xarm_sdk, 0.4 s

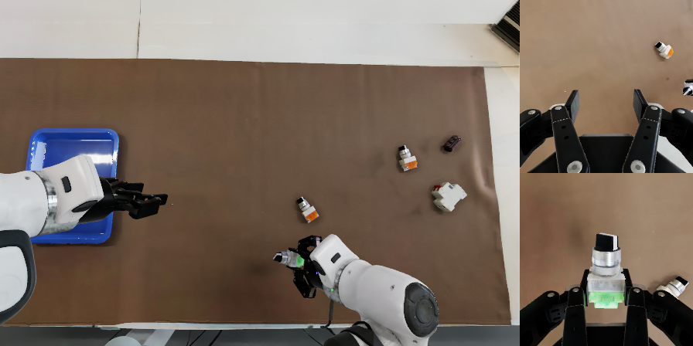R 341 -96 139, 7 41 -91, 99 -15 0, 38. L 491 209 292, 12 -42 -90, -38 -86 35, 63. Camera 454 2 875, 14 -2 -99, 0 -100 2
right.set_servo_cartesian([341.3, -96.3, 139.1, 179.8, -24.7, 81.4])
right.set_gripper_position(365)
left.set_servo_cartesian([490.9, 209.1, 292.4, 158.6, -15.1, -17.8])
left.set_gripper_position(610)

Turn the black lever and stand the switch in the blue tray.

right.set_servo_cartesian([374.3, -57.6, 151.8, 180.2, -32.9, 86.7])
right.set_gripper_position(3)
left.set_servo_cartesian([449.7, 159.7, 286.9, 152.4, -21.5, -22.3])
left.set_gripper_position(496)
